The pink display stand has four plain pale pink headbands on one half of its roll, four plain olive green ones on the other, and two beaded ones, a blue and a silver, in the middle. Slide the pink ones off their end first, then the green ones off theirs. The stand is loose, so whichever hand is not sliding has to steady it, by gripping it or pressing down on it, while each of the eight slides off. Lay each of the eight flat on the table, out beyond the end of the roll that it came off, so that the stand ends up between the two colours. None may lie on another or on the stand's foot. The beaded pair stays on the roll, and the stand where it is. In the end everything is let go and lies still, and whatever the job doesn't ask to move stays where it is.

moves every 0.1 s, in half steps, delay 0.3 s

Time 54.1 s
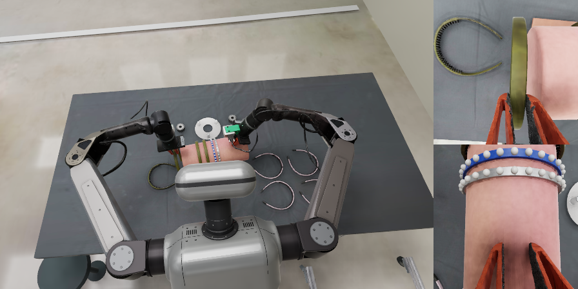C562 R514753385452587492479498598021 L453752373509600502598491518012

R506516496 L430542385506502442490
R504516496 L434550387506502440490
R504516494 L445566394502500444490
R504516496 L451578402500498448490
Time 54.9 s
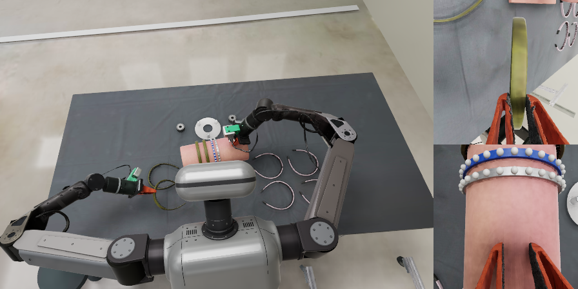C562 R514753385452587492479498598021 L433768337576565506565424502012

R504516496 L488572495499500486490
R504514496 L488568499
R506516496 L492552499
R506516496 L496536500
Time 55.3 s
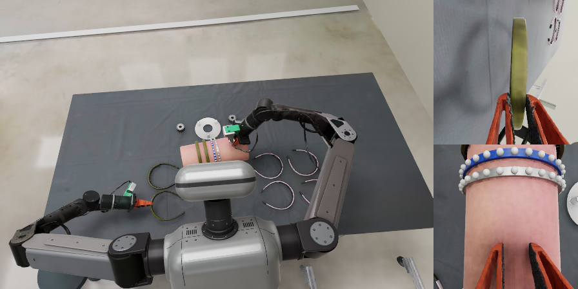C562 R514753385452587492479498598021 L426787329588546507546411504013

R504516496 L500518500
R504516496 L502510500
R504514496 L502508500
R506516496 L502508500
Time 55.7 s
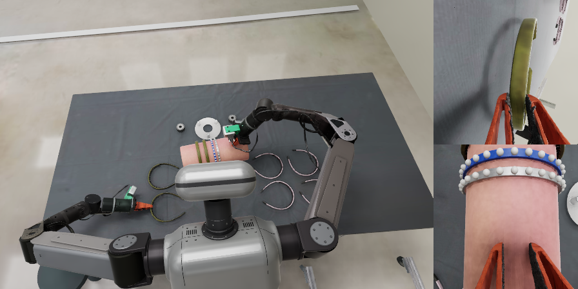C562 R514753385452587492479498598021 L424794328589545507545411504013

R504516496 L502506500
R504514496 L502506500
R506516496 L500506500
R504516496 L500504502
R504514496
R504514496
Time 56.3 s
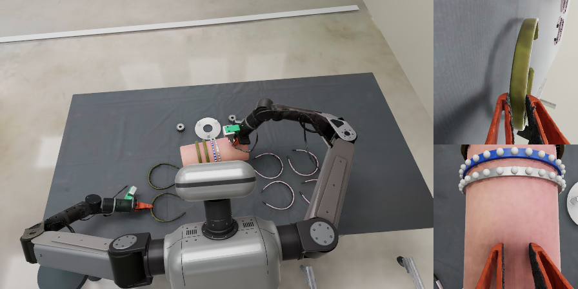C562 R514753385452587492479498598021 L424795328589545507545411504013

R506516496
R504516496 L496500500500500500514
R504514496 L492498499500500500509
R504514496 L482484499500500498506
R504516496 L474468498
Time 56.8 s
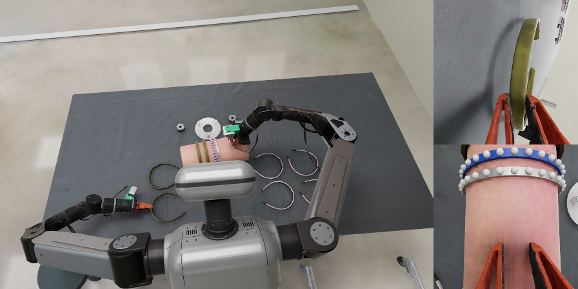C562 R514753385452587492479498598021 L424796328589546507546411503014

R506516496 L479442507498498504500
R506516496 L491418519497496508500
R504514496 L521406544498498522500
R504516496 L542408563497498538500
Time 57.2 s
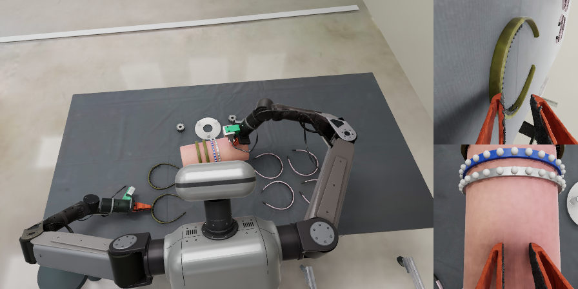C562 R514753385452587492479498598021 L422794328588547506547412504021

R504516496 L563402579501500544500
R504514496 L572406583499500546500
R504516496 L580408586499504548500
R506516496 L584412586496506550500
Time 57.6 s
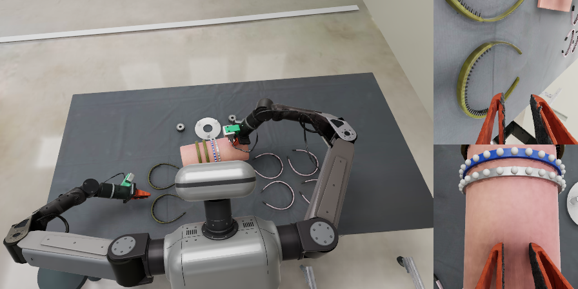C562 R514753385452587492479498598021 L425778339575566508565425512021

R506514496 L584414584494506552500
R504516496 L586414584494506552500
R504516496 L591426579495504546500
R504516496 L596440567493504542500
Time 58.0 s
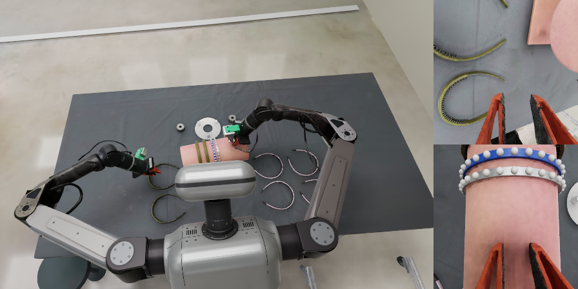C562 R514753385452587492479498598021 L437761357546588507586453518021

R504516496 L603466543494504534500
R506516496 L614486526496504526500
R506514496 L611498514497504520500
R506516496 L605500513495504518500
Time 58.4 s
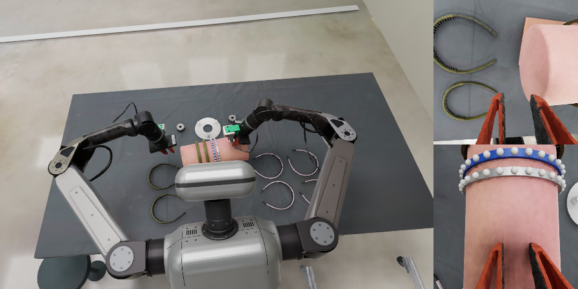C562 R514753385452587492479498598021 L453748373517599503596483521021

R504516496 L578500508495504514500
R504514496 L554500502497502510500
R504514496 L522498496498500506500
R506516496 L502498496
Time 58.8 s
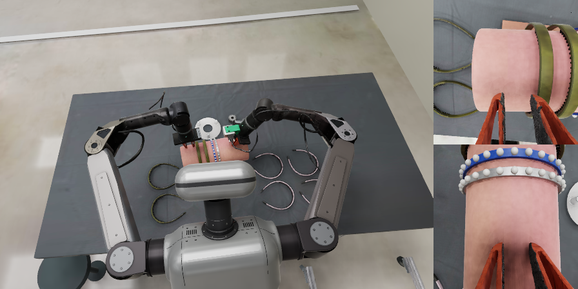C562 R514753385452587492479498598021 L471747378505600501598495521021

R506516496 L494498496
R504516496 L492498495
R504516496 L492498495
R506514496 L492496495
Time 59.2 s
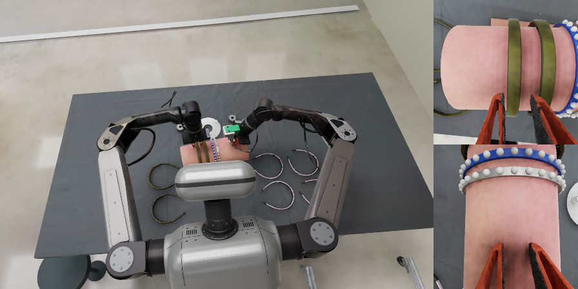C562 R514753385452587492479498598021 L479747379502600501598498520021

R506514496 L496498496
R504516496 L498498496
R504516496
R504516496
R504514496
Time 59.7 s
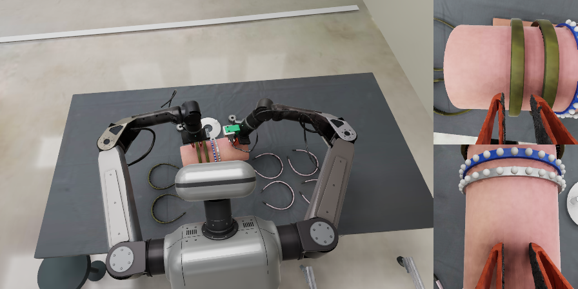C562 R514753385452587492479498598021 L478747378501600500598499520021

R506514496
R506516496 L500506500
R504516496 L500514498
R504516496 L500522498
R506514496 L500528500
R506516496 L500522502
R504516496 L500516502
R504514496 L500508502
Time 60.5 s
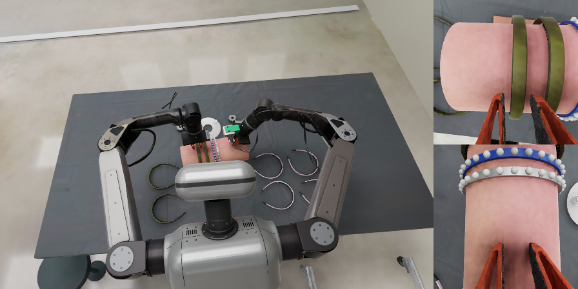C562 R514753385452587492479498598021 L478749378500600500598500520021

R504514496
R506516496
R504516496
R504514496
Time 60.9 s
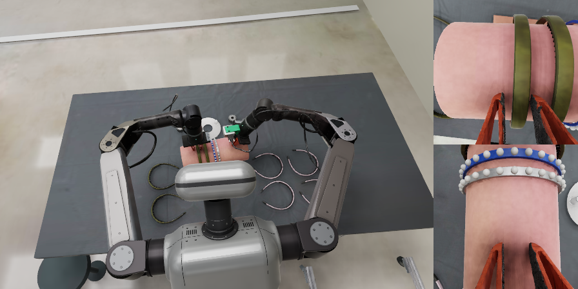C562 R514753385452587492479498598021 L478753378500600499598500520021

R506514496
R506516496
R504516496
R504516496 L500500502502500500478
R506514496 L500500500500500500478
R506514496 L502500498500500500488
R504516496 L502500498500500500488
R504516496 L502500498500500500488
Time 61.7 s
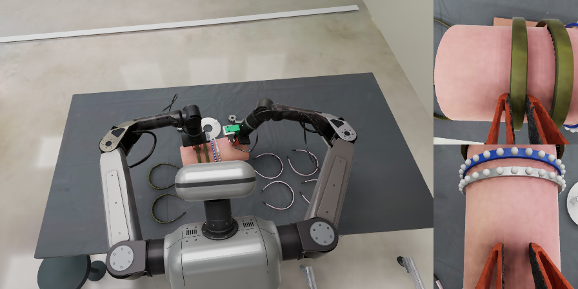C562 R514753385452587492479498598021 L478753378500600500598500520012

R504516496 L500500498
R504516496
R506516496 L486496497
R504514496 L472494494
R504514496 L444494492
R506516496 L425496487
R506516496 L411498486
R504516496 L405498485500498498490
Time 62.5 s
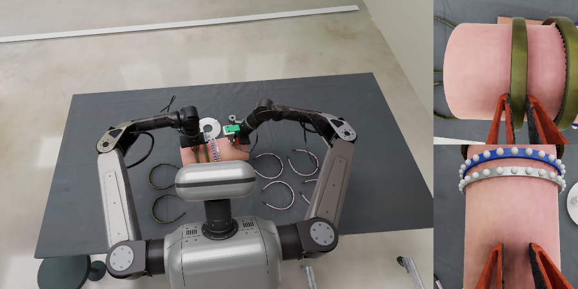C562 R514753385452587492479498598021 L475753377500600500598500520012

R504516496 L403500485503498486490
R504516496 L401500485504498476490
R506514496 L385502486506490468490
R506514496 L377506485509484463490
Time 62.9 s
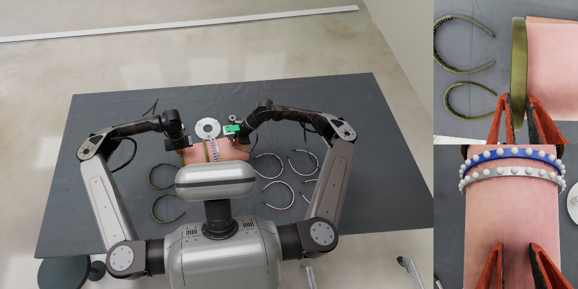C562 R514753385452587492479498598021 L461753374500600500598500519012

R504516496 L361514482511476461490
R504516496 L353518484511470459490
R506514496 L349526477513468459490
R506514496 L349530477515466459490
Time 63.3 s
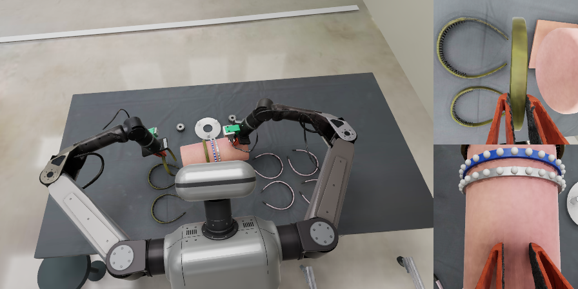C562 R514753385452587492479498598021 L439753371526596507594473521012

R504514496 L352538471515466459490
R504516496 L356544472517466459490
R504516496 L364558470519466461490
R504514496 L372568469519466463490
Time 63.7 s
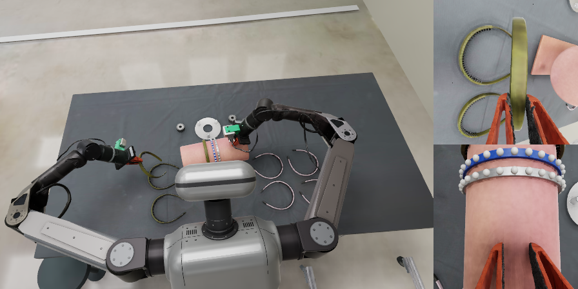C562 R514753385452587492479498598021 L414759366552582523576443531012

R506514496 L392580470516472469490
R506514496 L409586478516476473490
R504514496 L439588484511482481490
R504514496 L467590488505490484490
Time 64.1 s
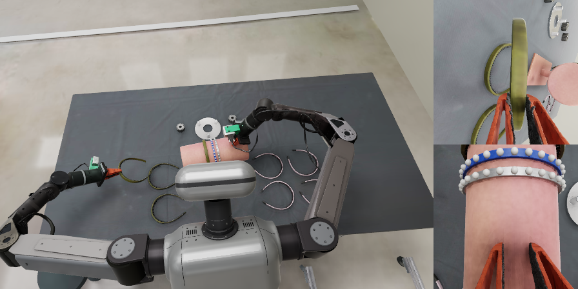C562 R514753385452587492479498598021 L393769361567562542553421531012

R504514496 L485576491503498490490
R506516496 L490568495
R506516496 L496556496
R504514496 L500542496
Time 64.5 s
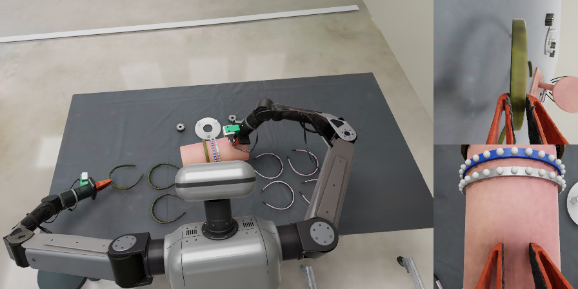C562 R514753385452587492479498598021 L377786356569545557535411529012

R504514496 L502524498
R504516496 L504516498
R504514496 L504510498
R506514496 L502510500
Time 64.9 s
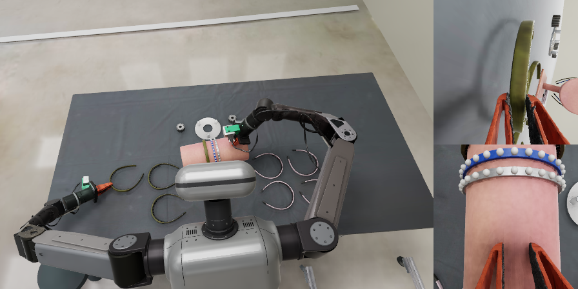C562 R514753385452587492479498598021 L375793355569545557534410529013

R506516496 L502510500
R504516496 L504510498
R504516496 L502508498
R506516496 L500506498
R506514496 L502504500
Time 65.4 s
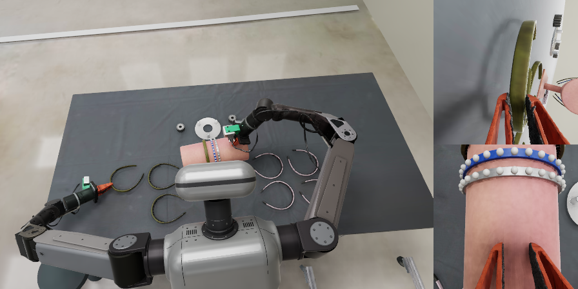C562 R514753385452587492479498598021 L375794355569545557534411529013

R504514496
R504516496
R504514496
R506514496 L496498498500500500514
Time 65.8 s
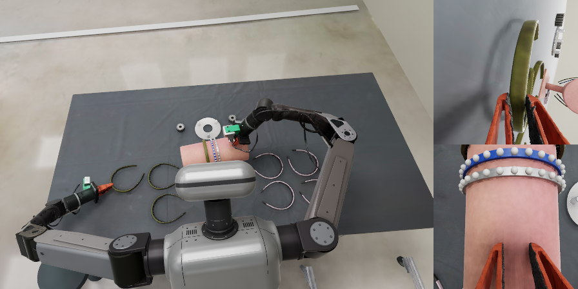C562 R514753385452587492479498598021 L376795355569545556535411529013

R506516496 L492498493500500500510
R504516496 L483482489502498498506
R504514496 L475462486
R506514496 L489434491500500502500
R504516496 L506414498497502508500
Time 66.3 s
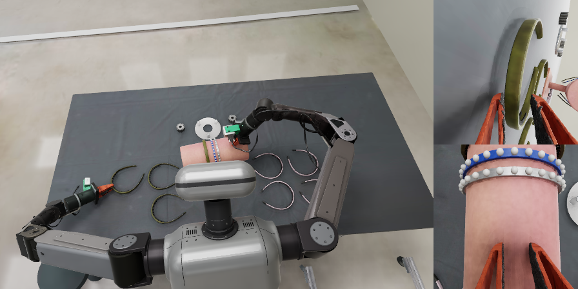C562 R514753385452587492479498598021 L375796354569547556536412529022

R504516496 L551406516495506518500
R506514496 L583414522490510527500
R506514496 L612412528490516531500
R504516496 L622418531490520533500
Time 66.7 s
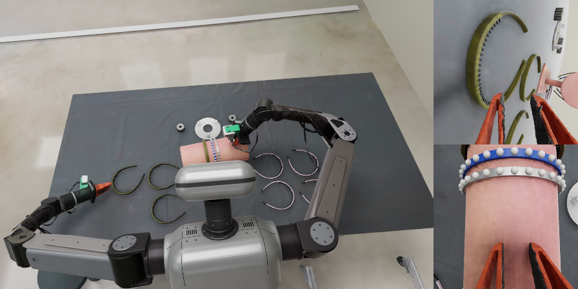C562 R514753385452587492479498598021 L376788353568549554539413530022

R504516496 L628422533489522535500
R506514496 L632426533487522535500
R504514496 L640428534487524535500
R504516496 L640430532485524537500
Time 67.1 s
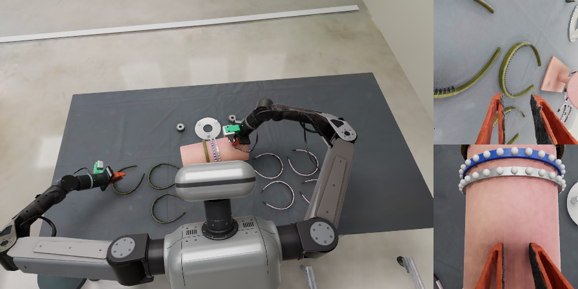C562 R514753385452587492479498598021 L397773358556573540563432538022

R506516496 L642430532483526537500
R506514496 L644432532483526535500
R504514496 L644436532483524535500
R504516496 L638440530483520535500
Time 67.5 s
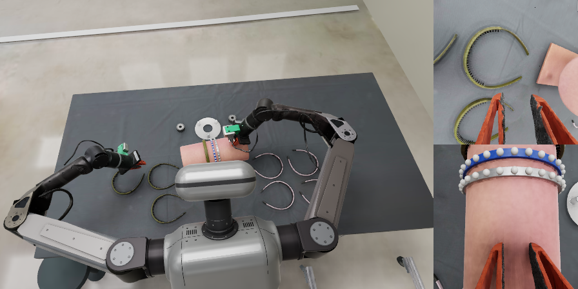C562 R514753385452587492479498598021 L419761365540588527580452537022

R504516496 L635458526486518527500
R506514496 L631476521488516521500
R506514496 L621492517489510517500
R504516496 L617496514491508515500
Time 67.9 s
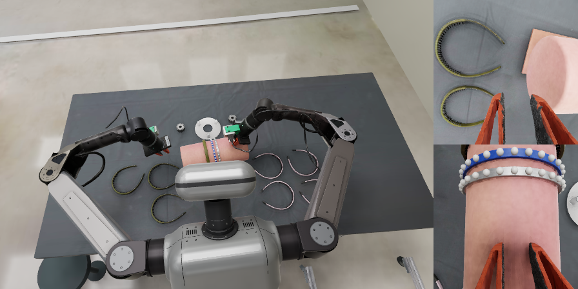C562 R514753385452587492479498598021 L448748373518598511594480528022

R504516496 L611498514493508516500
R504516496 L607498512493508514500
R504516496 L582498506493506510500
R506516496 L556496502495504508500
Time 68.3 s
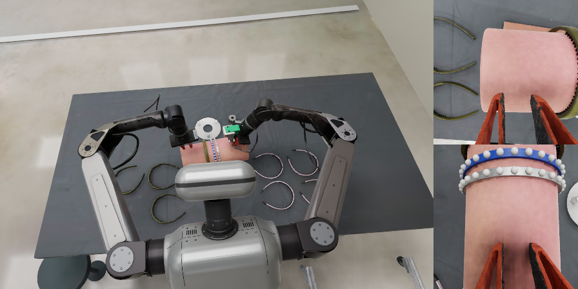C562 R514753385452587492479498598021 L471747378507600504597493523022

R506516496 L522496500496502506500
R504516496 L502496496
R504514496 L494494496
R506516496 L492494495
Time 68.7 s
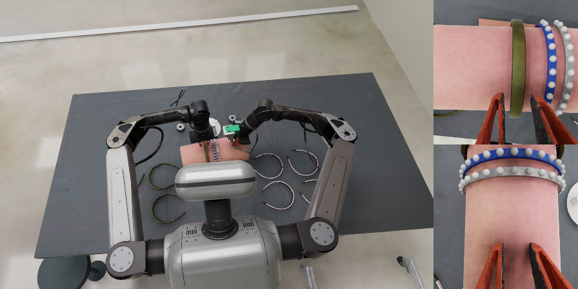C562 R514753385452587492479498598021 L486748380501600502598498520022

R506516496 L490494497
R504516496 L490494497
R504516494 L494496498
R506516496
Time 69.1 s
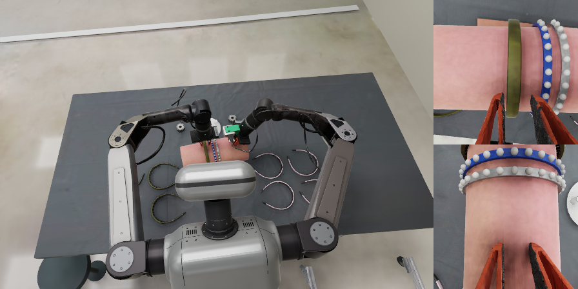C562 R514753385452587492479498598021 L487748380501600501598499520022

R504516496
R504516496
R504516496
R506516496
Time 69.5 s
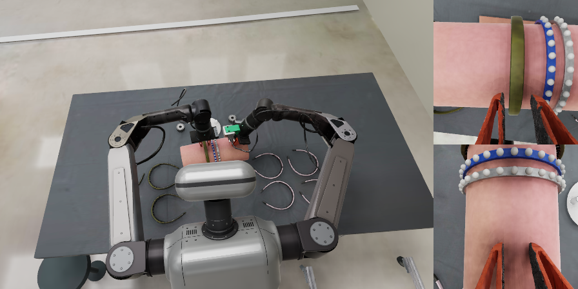C562 R514753385452587492479498598021 L486747379500600500598500520022

R506516496 L498508500
R504516496 L498514500
R504514496 L498522502
R506514496 L498530500
R506516496 L500524500
R504516496 L500518500
R504516496 L500510502
R506514496 L500506500
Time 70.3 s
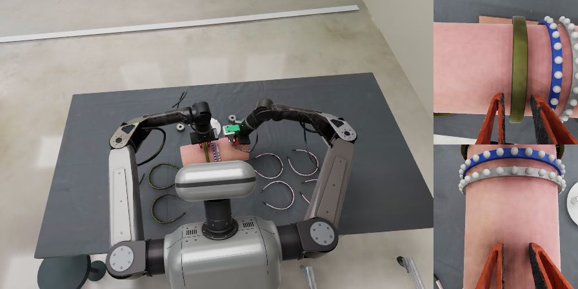C562 R514753385452587492479498598021 L486751379500600499598500520022

R506514496
R504516496
R504516496
R504514496
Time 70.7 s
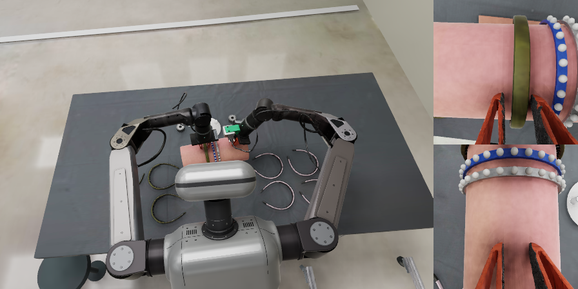C562 R514753385452587492479498598021 L486752379500600499598500520022

R506514496
R506516496
R504516496
R504514496
R504514496 L500502500500500500478
R504516496 L500502500500500500478
R506516496 L500502500500500500488
R506514496 L498502500500500500488
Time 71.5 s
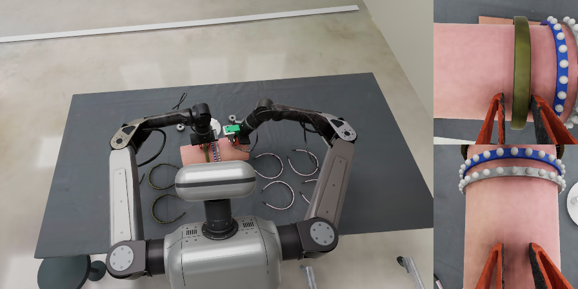C562 R514753385452587492479498598021 L486753379500600500598500520017

R504516496 L484500497500500500488
R504516496 L472496494
R506516496 L443496490
R506514496 L423494487
R504514496 L405496485
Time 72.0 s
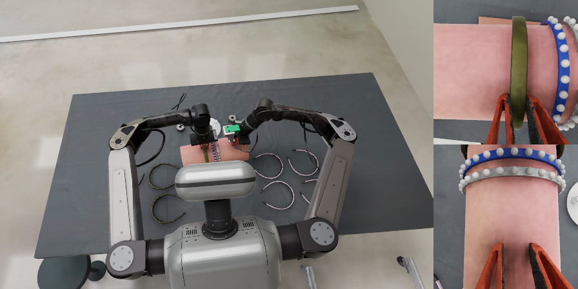C562 R514753385452587492479498598021 L485753379500600500598500519013

R504516496 L401498485
R504516496 L399498485500498496490
R504514496 L399498483500498494490
R506514496 L395500479503496480490
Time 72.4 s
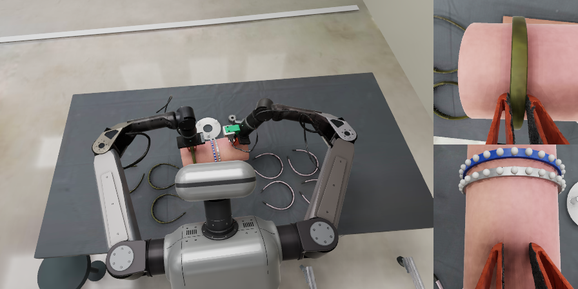C562 R514753385452587492479498598021 L473753376500600500598500519013

R506516496 L398500475506496468490
R504516496 L383504456507492462490
R504514496 L376506439509492461490
R506514496 L371512425507492458490
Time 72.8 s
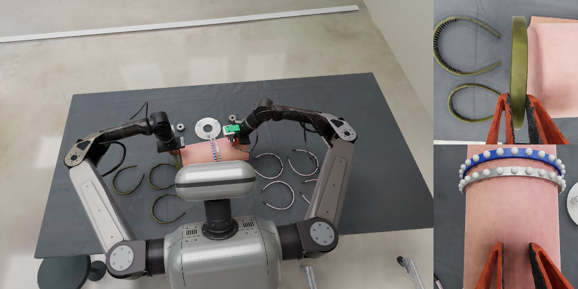C562 R514753385452587492479498598021 L454753373507600501598493517013

R504516496 L369514419507490456490
R504516496 L370520415507488456490
R504514496 L372524415507486458490
R506514496 L376534417507486458490
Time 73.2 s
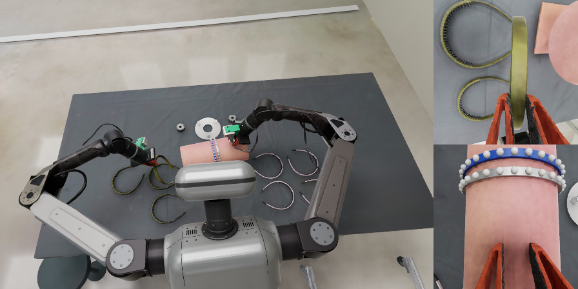C562 R514753385452587492479498598021 L431755360539592507591460515013

R506516496 L377540419507486458490
R506514496 L383552420505486460490
R504514496 L389560424505488460490
R504516496 L408572435504490466490
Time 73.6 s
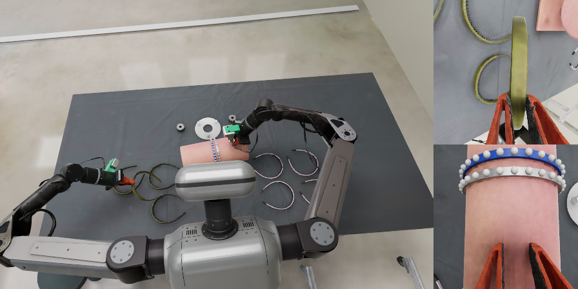C562 R514753385452587492479498598021 L411760344563577512576436512013

R504516496 L425580449502490470490
R504514496 L454586469502496478490
R506516496 L471592484499498486490
R506516496 L488580497501500492490
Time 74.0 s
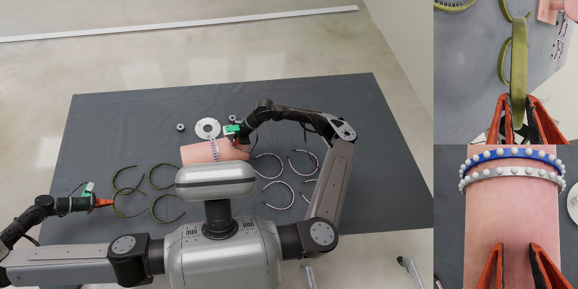C562 R514753385452587492479498598021 L388774326582553521552415511013

R504516496 L494572504
R504514496 L496556504
R506514496 L500544504
R506516496 L504524504
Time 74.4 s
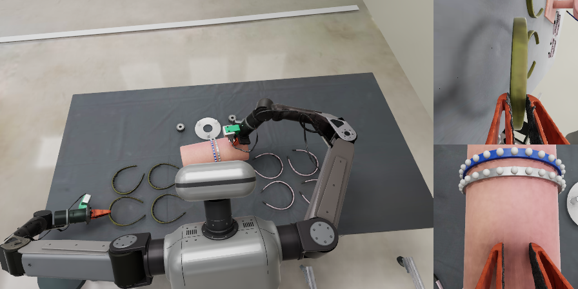C562 R514753385452587492479498598021 L381788321587544523543410511013

R504516496 L506514504
R504516496 L504510504
R506516496 L504510504
R504516496 L504508504
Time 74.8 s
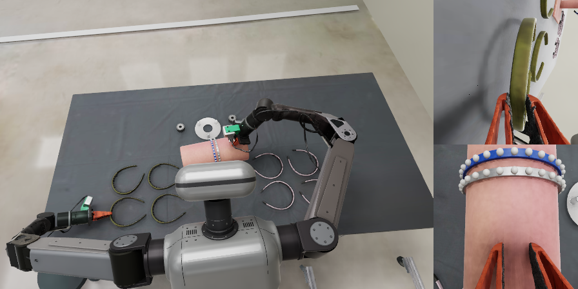C562 R514753385452587492479498598021 L380794321587545522543410511013

R504514496 L502508504
R506516496 L502506504
R506516496 L500504502
R506516496
R504514496
